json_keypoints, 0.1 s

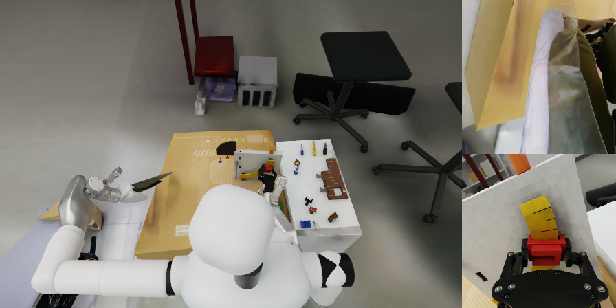R 525 -151 114, 100 -8 0, -8 -92 -38, 43. L 384 417 113, 19 -48 -86, 19 -84 51, 70. Camera -160 33 1250, 56 -1 -83, -4 -100 -1
{"right": {"points": [405.2, -141.1, 113.9, 527.2, -122.1, 126.0, 522.4, -180.0, 102.3]}, "left": {"points": [360.7, 474.8, 215.9, 392.5, 379.6, 136.1, 374.9, 455.3, 90.0]}}

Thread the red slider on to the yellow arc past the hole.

{"right": {"points": [405.2, -133.6, 97.7, 525.6, -134.9, 101.8, 524.0, -152.4, 92.2]}, "left": {"points": [360.7, 475.0, 215.8, 392.6, 379.8, 136.1, 374.9, 455.4, 89.9]}}
